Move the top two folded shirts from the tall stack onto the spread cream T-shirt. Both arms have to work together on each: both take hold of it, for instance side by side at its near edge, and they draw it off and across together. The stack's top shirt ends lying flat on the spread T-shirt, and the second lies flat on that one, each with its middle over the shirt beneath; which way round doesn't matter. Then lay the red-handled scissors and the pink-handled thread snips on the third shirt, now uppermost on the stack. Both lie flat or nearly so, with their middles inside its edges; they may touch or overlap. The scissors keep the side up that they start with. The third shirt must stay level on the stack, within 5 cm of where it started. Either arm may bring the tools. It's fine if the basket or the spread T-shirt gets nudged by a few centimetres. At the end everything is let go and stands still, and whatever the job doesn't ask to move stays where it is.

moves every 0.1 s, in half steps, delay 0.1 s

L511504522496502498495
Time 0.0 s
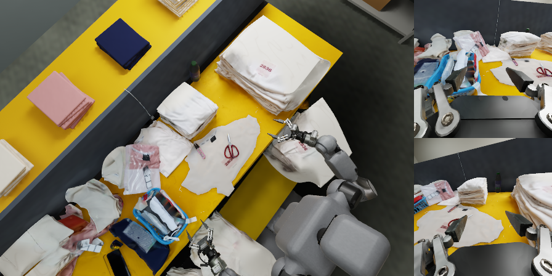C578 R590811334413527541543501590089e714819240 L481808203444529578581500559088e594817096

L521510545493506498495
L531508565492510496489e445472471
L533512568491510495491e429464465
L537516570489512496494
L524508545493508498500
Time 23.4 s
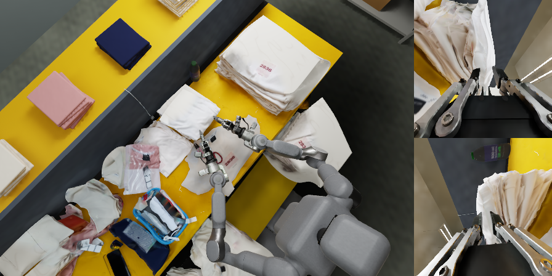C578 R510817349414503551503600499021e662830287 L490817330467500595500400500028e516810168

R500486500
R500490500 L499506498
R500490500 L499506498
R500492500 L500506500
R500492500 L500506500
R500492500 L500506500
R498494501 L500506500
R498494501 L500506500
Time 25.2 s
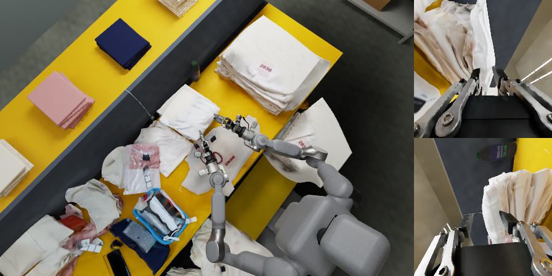C578 R510813350414499552499600501063e662830288 L490817329468501595500400501028e516809167

R497532500 L511490494500510500490
R496528498 L512490495500510500490
R497528497 L509490498503506500490
R500526497 L508490501
R499526496498500494480 L508490501
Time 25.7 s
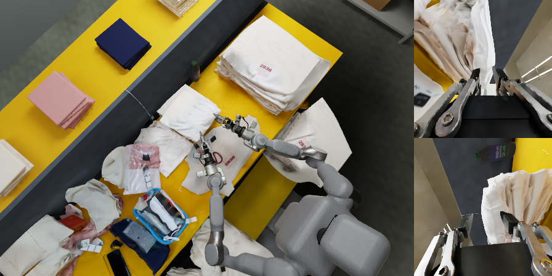C578 R509814350414499552499600501064e661830287 L491817328473501596500400501028e515808165

R499524496498500494480 L507488502
R499522496497498497460 L507488502
R500514497499500498460 L506490501
R502508499499500498461 L504490502
R500500500499500498473 L501492502
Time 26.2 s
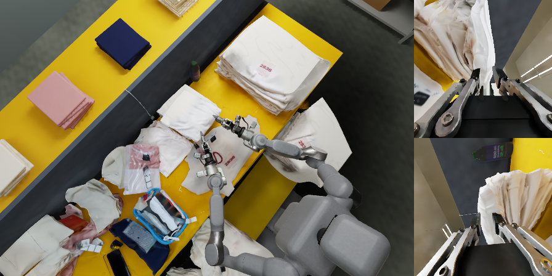C578 R509816350414500552500600500028e662830287 L492816328474501596500400501028e515808165

R500498500499500498473 L501494502
R500494500500500497473 L501494502
R500496500 L500496500
hold
hold
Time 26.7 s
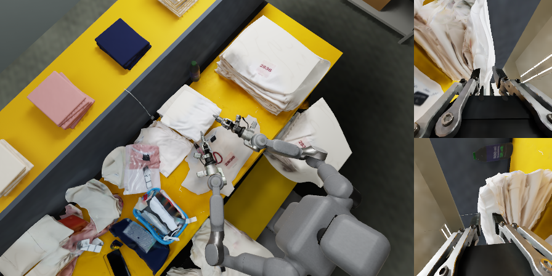C578 R509815350414502552502600500028e662830288 L492816328474500597500400500027e515808164

hold
R519484492 L521484493
R540468485 L539468488498502501490
R559472480500500503490 L558474483
R568486475500502503490 L567488478500504500490
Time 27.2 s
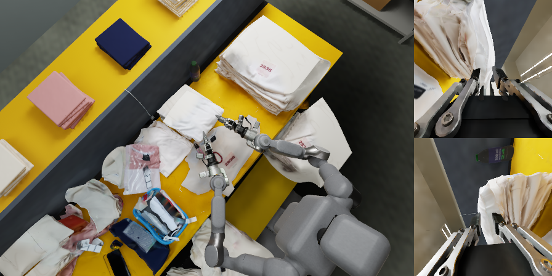C578 R514811349414501552502600500028e667829288 L497812326474500597501400500027e514808163

R562502475 L563502479
R562504475500504500490 L560504479500504500490e516520479
R568502472e562500465 L565502478500506500490e518524478
R569504471499504498490e563498460 L566504476
R568502472 L566504476499504498490
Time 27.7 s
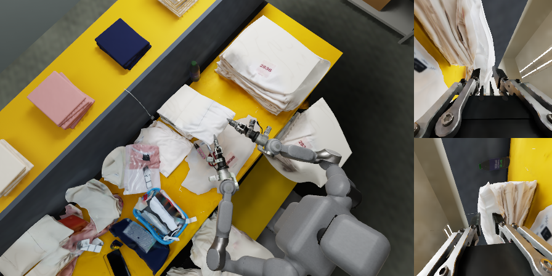C578 R530810343416501554501600500028e682828282 L512811321478500597501400500027e517811158

R569502471500504500490 L569504477
R568504472 L566506476500504500490
R569506471500502500490 L566506476500506500490e524526482
R569504471499504498490 L568506475e529532481
R568504472e563478451 L565506478500504497490
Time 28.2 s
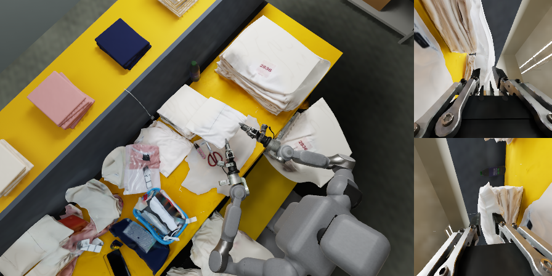C578 R547811336418501557501600500028e698823274 L528811315481500598502400500027e520814154

R569502474500504500490e563476445 L567502478
R571504473 L569504477499504498490
R571506473499504498490 L567506478e534532485
R569510474 L566510479499506498490e544540481
R571516473499504498490 L565516478499506496490
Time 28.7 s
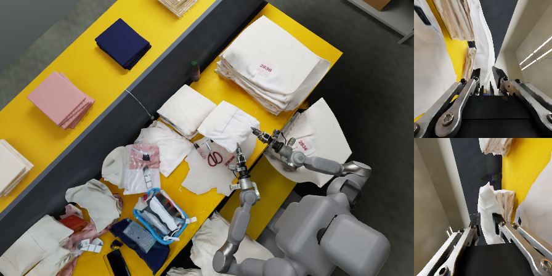C578 R564811330420501560501600500028e713816262 L545811309484500599502400500027e525820150

R558516476e544468440 L554516481
R535536486496502495490e524484457 L535534489493502498490e534526488
R521558493494502492490 L521556493489500499490e541530487
R509570495492500491490 L507568496487500497490
R503574497492500491490 L503572500487500497490
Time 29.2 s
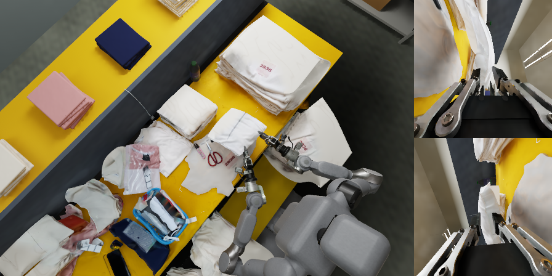C578 R574819326421505561505600497028e721810253 L554819306487505599500400505027e534826147

R500572497492500491490 L498572501487500497490e531520490
R500572497492500491490 L500574500487498497490e536524491
R499572498492500491490 L497572500489498496490
R499572498492500491490 L498572501489500499490
R499556498491500489490e492512494 L498556501486500499490
